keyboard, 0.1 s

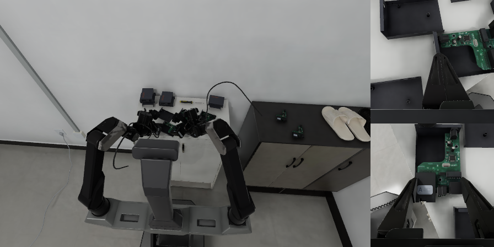R -56 899 631, -67 64 38, 49 0 87, 58. L -141 898 663, 48 59 65, 80 0 -60, 0. Camera 934, 0 80 60, 100 0 0

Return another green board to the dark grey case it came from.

R> a2 f2 x15
